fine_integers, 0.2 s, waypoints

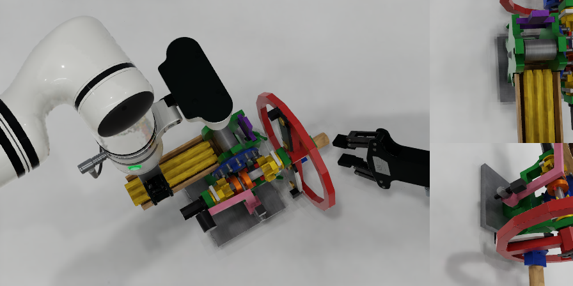R 372 -141 74, 42 74 -53, 56 25 79, 29. L 347 124 149, -1 -2 -100, -92 -40 1, 13. Camera 165 64 935, 27 -3 -96, -11 -99 0
37233,-14059,7416,11617,24217,14856,2946,34738,12393,14883,26080,-17152,100,1315

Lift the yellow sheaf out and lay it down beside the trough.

37246,-14063,7407,11625,24203,14839,3081,34350,13334,16193,26140,-17076,119,0
